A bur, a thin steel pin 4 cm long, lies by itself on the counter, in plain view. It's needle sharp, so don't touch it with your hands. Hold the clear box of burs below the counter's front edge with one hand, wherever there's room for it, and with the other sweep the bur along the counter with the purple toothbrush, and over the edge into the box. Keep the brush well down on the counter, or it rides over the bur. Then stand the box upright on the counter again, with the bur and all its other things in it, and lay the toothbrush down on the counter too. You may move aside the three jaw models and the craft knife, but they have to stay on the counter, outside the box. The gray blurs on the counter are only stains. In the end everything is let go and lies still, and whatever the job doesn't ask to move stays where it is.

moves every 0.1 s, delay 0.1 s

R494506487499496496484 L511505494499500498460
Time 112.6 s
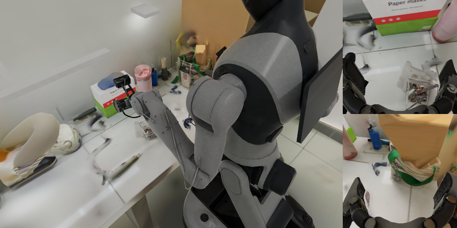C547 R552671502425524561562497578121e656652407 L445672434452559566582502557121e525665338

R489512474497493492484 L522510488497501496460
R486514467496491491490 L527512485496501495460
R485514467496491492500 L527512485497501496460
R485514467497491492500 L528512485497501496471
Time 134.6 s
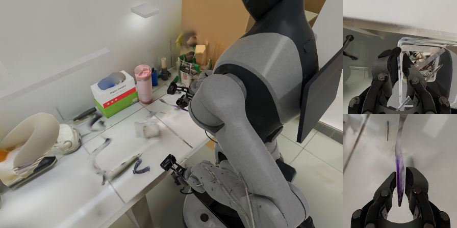C547 R509714457453588511530504595014e615670443 L504732364464584541565490576002e557623291

R502521493496499485490
R500515494497500490490
R498510494498500494490
R497505491499500496490
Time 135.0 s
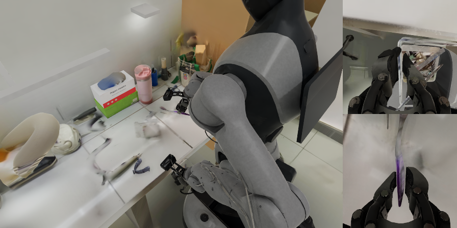C547 R509720455467594506530504595014e607670444 L504732364464584541565490576002e557623291

R495502486499500496490e488498502
R495501479499494497490e490498505
R494501478500488498490
R495501477500487498490
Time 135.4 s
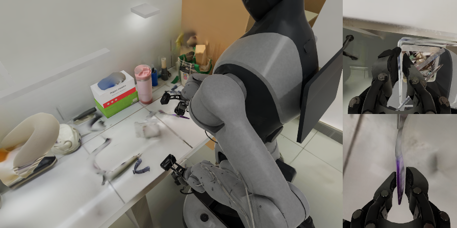C547 R507720448470595503523504597014e603669444 L504732364464584541565490576002e557623291

R495500476500487498490
R496500475500487499490
R497500476500487499490
R499501476500487498490e493497507
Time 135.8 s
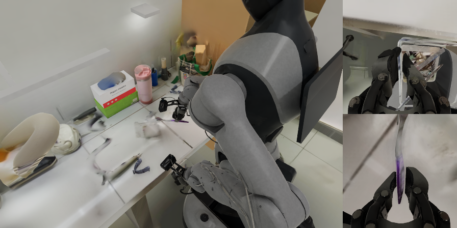C547 R505720438472596498504504600014e600668445 L504732365464584541565490576002e557623291

R500500476500487498490e492497509
R501501488501492499490
R502501490501493499490
R502501488500492499490
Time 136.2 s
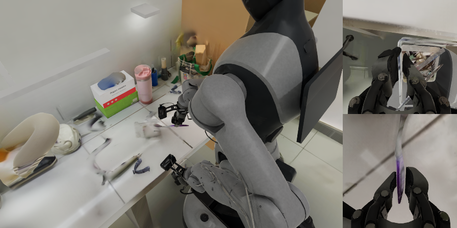C547 R504720431473596494491504600014e598668446 L504732365464584541565490576002e557623291

R503501485500492499490
R502501492500496499490e496497510
R502501493500496499490e495496513
R501501498501496499490
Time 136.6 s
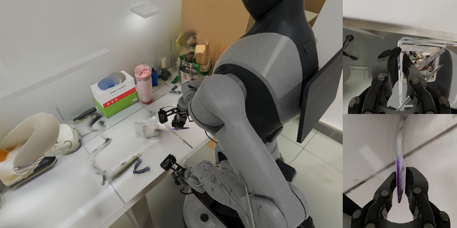C547 R505720426475596491483505598014e596667448 L504732365464584541565490576002e557623291

R502501495501496499490
R502501493500496499490
R503501492500495499490e496496510
R503501493500495499490e495495513
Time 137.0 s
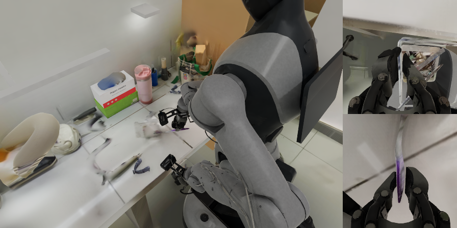C547 R505720423477597489477506597014e595666450 L504732365464584541565490576002e557623291

R501501499501497500490
hold
hold
hold
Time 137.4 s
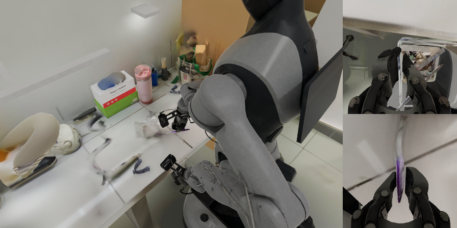C547 R505720422477597489475505597014e594665453 L504732365464584541565490576002e557623291

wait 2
R492501509499493499490
R483501516499486499490
R476501524500486499490
R476501524500486499490e472480520
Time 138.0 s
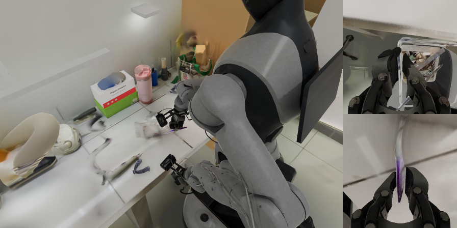C547 R500721426480597483459507591014e589662456 L504732365464584541565490576002e557623291

R489501509500492499490e483485516
R502501497502497499490
R511501481500496498490
R514501476499494498490
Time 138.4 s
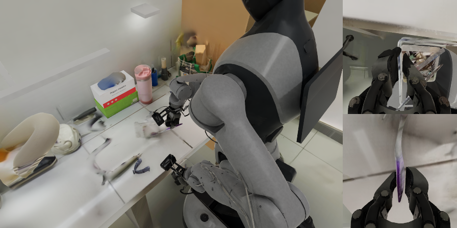C547 R498721427483597482452507587014e584658460 L504732365464584541565490576002e557623291

R515501473499493498490e498498503
R516501473499493498490e497496506
R509501487501496499490
R508501490501497499490
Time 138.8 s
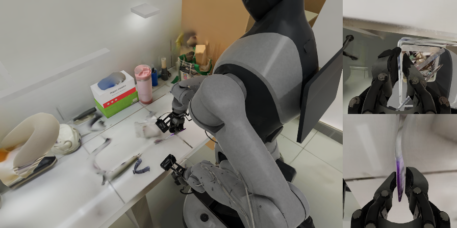C547 R503721417486597480445510583014e584658460 L504732365464584541565490576002e557623291

R510501487500496498490
R511501484499495498490e495493508
R508501489499497499490e493490512
R505502497502498500490
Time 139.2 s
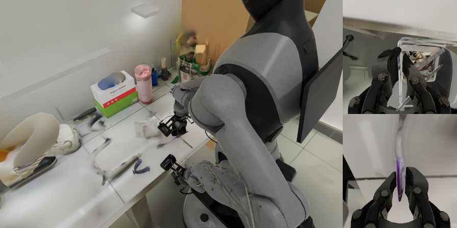C547 R506720412488597478442512580014e583657461 L504732365464584541565490576002e557623291

R505501497501498499490
R506501494
R507501492500497499490e494492508
R507501492e492490510
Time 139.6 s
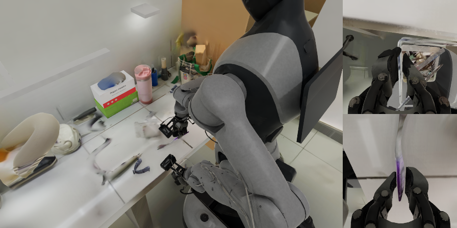C547 R507720410490597477440512579014e582655463 L504732365464584541565490576002e557623291

R506502496501497500490
R505502497
R504501497
R503501499e496495503
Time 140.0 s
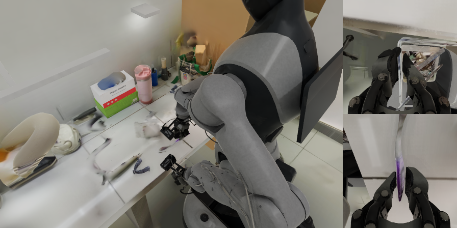C547 R508720409490597478438511578014e580653465 L504732365464584541565490576002e557623291

R502501499e496495503
R501502501
R501502501
hold
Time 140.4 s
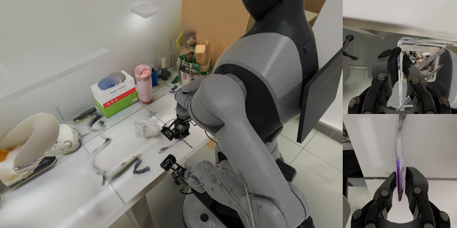C547 R509721408490597478438511578014e579652466 L504732365464584541565490576002e557623291

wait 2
R488501499 L493500491
R474501498501500500490 L486500482
R482501492 L479501475
R500500500500500500490 L500500500500500500498
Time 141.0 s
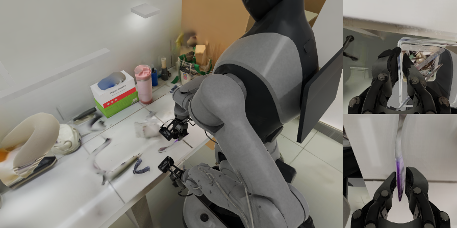C547 R506721408491597478438512578015e578651465 L499732360465583543565489575002e555622290

R500500500500500500490 L500500500
R503502503
R497500498 L494500493
L498500497
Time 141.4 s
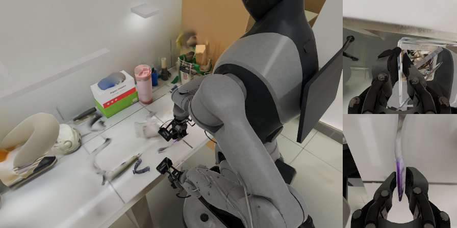C547 R506721408491597478438512578014e577651464 L500732361465583543565488575002e555622290

L499500498
L499500498
L499500498
R493498499501500499490 L494501491
R485496499502500498490 L490501486499499501498
R491497492 L487501483
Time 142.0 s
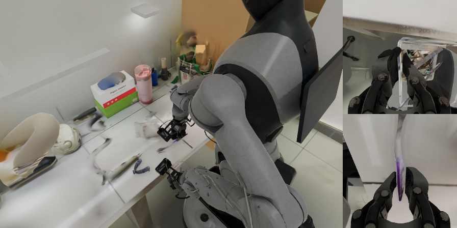C547 R504721407493598480438512578014e574650463 L497732358464583542565489576002e554621289

R500498485501500499490e487491497 L488501484
R508498477500498499490e489491497 L486501485
R508498476500496500490 L485502486
R509498473499497499490 L491502491
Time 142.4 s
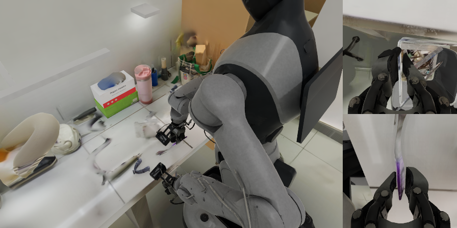C547 R505721401494598481437512577014e570648460 L491732353464583542564489576002e552621288

R509498471499497499490 L497501496
R510498471499497499490e490495491
R510498472499497499490e489493492
R509498475500497500490
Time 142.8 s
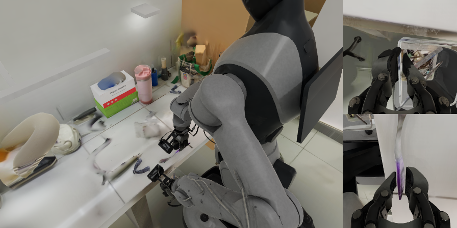C547 R509721390497598479435514575014e568648456 L490732352464583542564490576002e551621288

R509498474499497500490
R510498471
R510498471
R507498480500499499490e492494491
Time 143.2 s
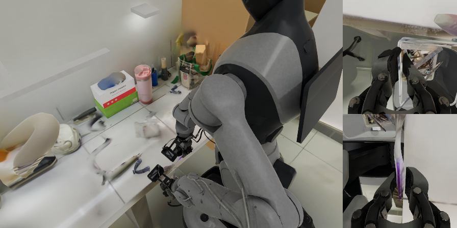C547 R512721381497598479434514574014e565647452 L490732352464583542564490576002e551621288

R504492490e491490499
R499486498
R498485502
R497488505
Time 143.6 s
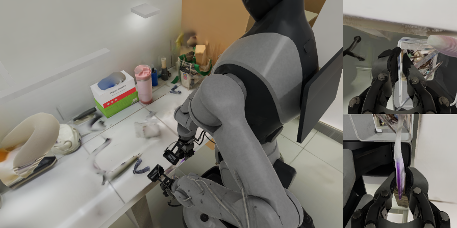C547 R513717379499598479433515573014e563645452 L491732352464583542564490576002e551621288

R496491509
R498492507e494488512
R498493505e493486511
R496494507
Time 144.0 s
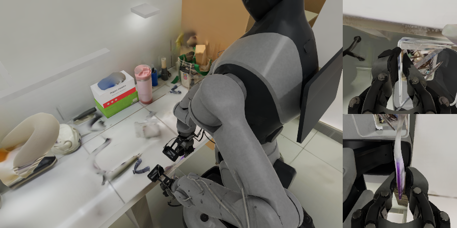C547 R513715382499598479434515573014e562643455 L491732352464583542564490576002e551621288

R497494506
R498494505
R498494503
R499496500e495491505
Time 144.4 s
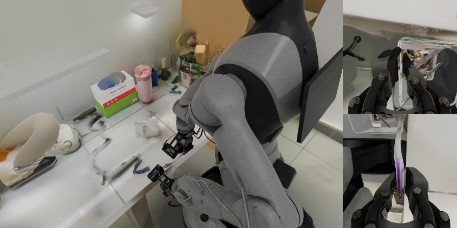C547 R512714384499598479434514573014e561640457 L491732352464583542564490576002e551621288

R500497499e496492504
R499498500
R499498499
R499498499
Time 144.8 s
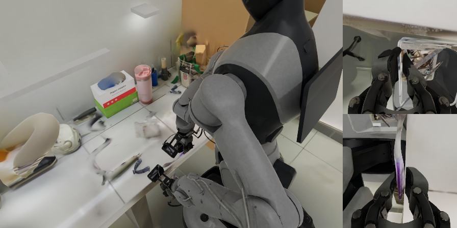C547 R512714384499598479434514573014e561639458 L491732352464583542564490576002e551621288

R500498498
R500498498
hold
hold
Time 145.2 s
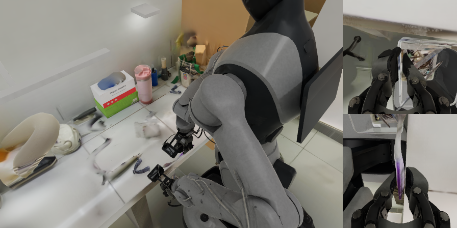C547 R512713384498598479433515573014e561639459 L491732352464583542564490576002e551620287

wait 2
R499500513501500501490 L502485498
R499500526501500502490 L504471497
R499501527 L503473497
R499502524502500501490 L502473497
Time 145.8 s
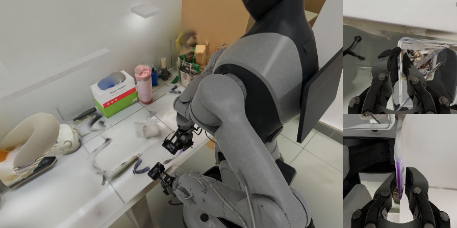C547 R512713391497598480433513573014e562637463 L492724352464583542565489576002e553614286

R498501523e502489516 L501467497
R498501526502500502490e502487519 L500462497e518472503
R499502520 L500475498e518483506
R500502523502500501490 L493479508499500501499
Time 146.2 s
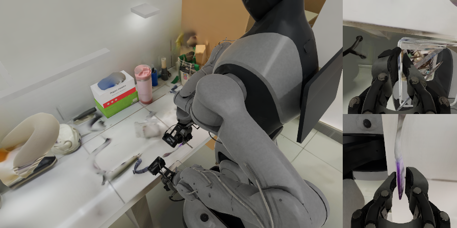C547 R511713398495598482433510573014e564634469 L492712351464583542564489576002e556606286

R499502529502500502490 L489477518499502500499
R499502527 L489480518
R500502524 L486492521500503501499e501521505
R500501526501499501490e506489516 L482499527500504501499e496535506
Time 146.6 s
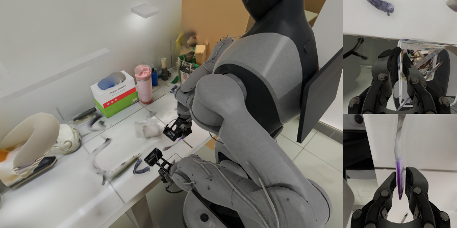C547 R511713407494598483432508573014e567632474 L490707357467585541567490574002e556608286

R499501527502500502490e506488516 L479497531502503502499
R499502528503500502490 L481498531501503501499
R500502529 L481499533501504501499
R500502527502500501490 L482499531501504501499
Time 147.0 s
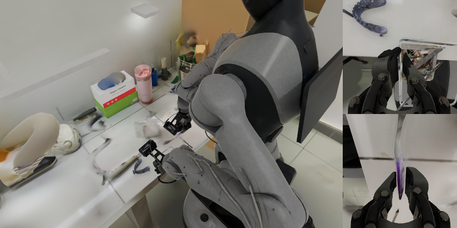C547 R511713418492599485431505573014e570629480 L482706369468584544570490570002e551621288

R499502528 L483500529501503501499
R500502528502500502490 L481500532501504501499
R500502528 L482499530501504501499
R501505519 L484500526501503501499
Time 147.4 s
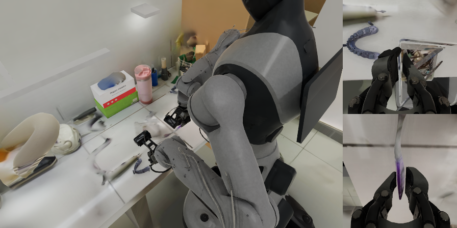C547 R511713428489599488432502573014e573627484 L476707381470584546574490567002e541632291

R500508512 L487502522500502500499
R501509509501500500490 L489502519500502500498
R502508507 L491501516
R502507505 L493502512500501501499
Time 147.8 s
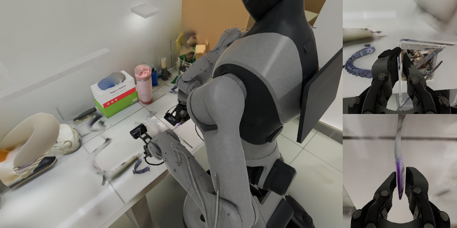C547 R511716431489599488432501573014e575627485 L472708388472584546576490565002e534639294

R501508503 L496505506
R501509502 L498506502
R502509501 L499507501
R502508500 L499507502
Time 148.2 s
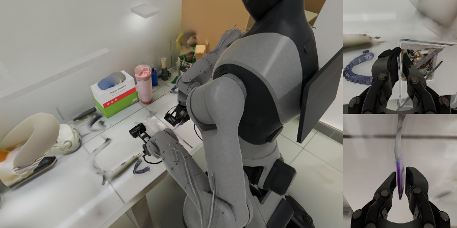C547 R511718432489599488432501573014e575628485 L471710390471584546576491564002e532641296

R502508499 L499507501
R501508499 L500507501
R501506500 L500504501
R501503500
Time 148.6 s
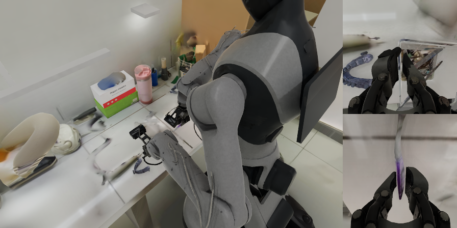C547 R511720432489599488432501573014e575629485 L471713390471584546576491564002e532642296

R502502500
R502502500
R501502500
R501502500
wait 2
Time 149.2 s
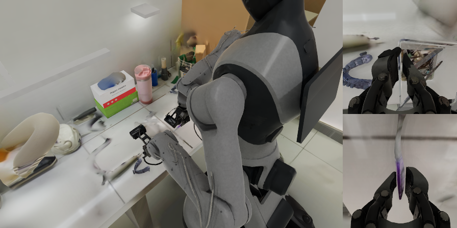C547 R511721432489599488432501573014e575629485 L471712390471584546576491564002e532642296

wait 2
R500500500500500501522 L500500500500500500519
R500500500500500501522 L500500500500500500519
R501501500500500500518 L500500500500500499514
hold
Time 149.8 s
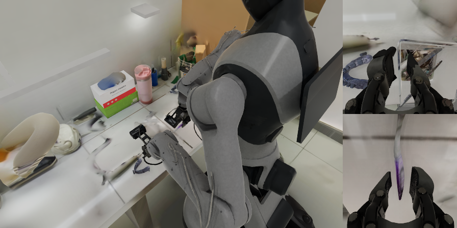C547 R511721432489599488432501573034e575629485 L471712390471584547576490564018e532642296

hold
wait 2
R500492500 L499489499
R500485500 L498477498
R498477502502500499500 L495470497
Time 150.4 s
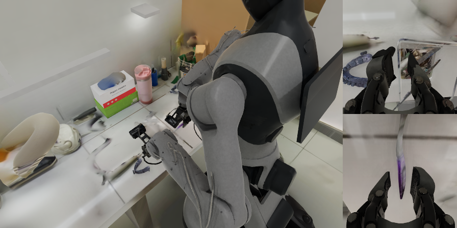C547 R512719432489599488431501573035e575628485 L471708390472584546576490564018e532641296

R497472503504500497500 L494471496
R494466503505500496500 L487469489
R493463503506500495500 L480467483
R494476502504500498500 L484479487
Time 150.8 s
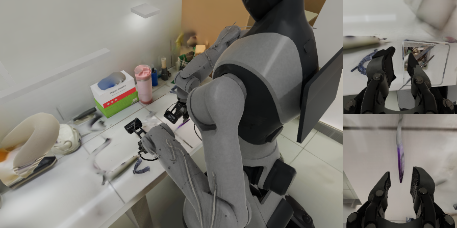C547 R512707433497600495432502573035e572623485 L466696386473584547576489564018e531639294

R495490500 L493492496
R499499500
hold
hold
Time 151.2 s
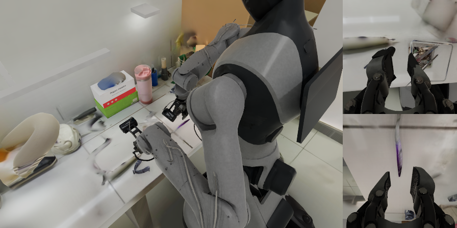C547 R511705433497600496431501573035e570621485 L464694385472584546576490564018e530638293

hold
hold
hold
hold
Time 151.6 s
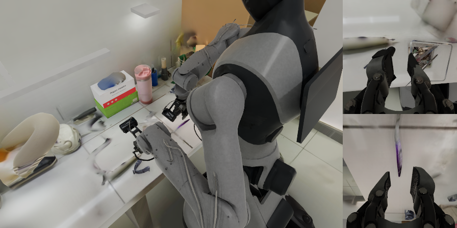C547 R511705433497600496432500573035e570621485 L464694385472584546576490564018e530638293

hold
hold
hold
hold
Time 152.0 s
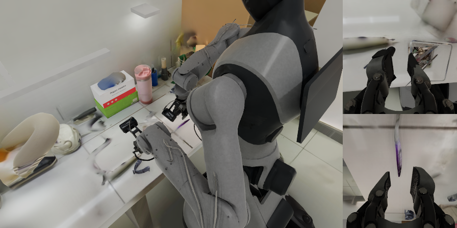C547 R511705433496600496432500573035e570621485 L464694385472584546576490564018e530638293

hold
hold
hold
hold
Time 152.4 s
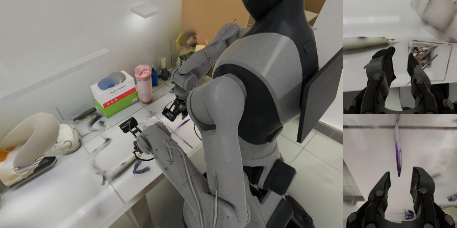C547 R511705433496600496432500573035e570621485 L464694385472584546576490564018e530638293

done
